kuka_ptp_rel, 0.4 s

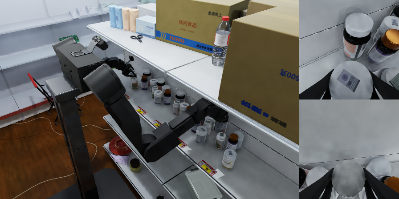R joints -23 22 -11 -91 -19 4 63, 541 -408 154, 80 -10 -59, -13 -99 0, 49. L joints 13 -38 1 81 44 -36 -47, 488 348 81, 68 -42 -60, -51 -86 3, 53. Camera -298 -921 870, 49 67 -56, 81 -59 0

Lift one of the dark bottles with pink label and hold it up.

R: GRIP(7.2)
L: PTP_REL {A1 -1.19, A2 -1.16, A3 1.01, A4 3.81, A5 2.39, A6 1.50, A7 -3.81}
L: GRIP(11.9)
